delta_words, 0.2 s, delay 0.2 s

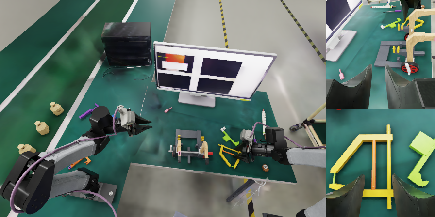R 361 849 373, -78 54 32, 40 3 92, 42. L -59 657 418, 98 2 18, 17 22 -96, 19. Camera 869, 0 79 61, 100 0 0

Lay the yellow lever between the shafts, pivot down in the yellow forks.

R left 18 up 48 away 16 tipnear 3 tipright 9 open 7 L right 0 close 1
